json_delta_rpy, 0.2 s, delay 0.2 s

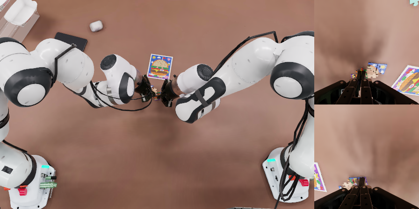R 318 -15 17, 9 42 -90, -100 2 -10, 0. L 335 19 18, 0 -43 -90, 100 3 -1, 0. Camera -187 17 1302, 34 -1 -94, -3 -100 0

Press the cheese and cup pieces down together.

{"right": {"position": {"x": 0.2, "y": 1.0, "z": 4.3}}, "left": {"position": {"x": 0.9, "y": -1.3, "z": 4.1}, "rotation": {"roll": -0.1, "pitch": -0.1, "yaw": 0.0}, "grip": 0.01}}
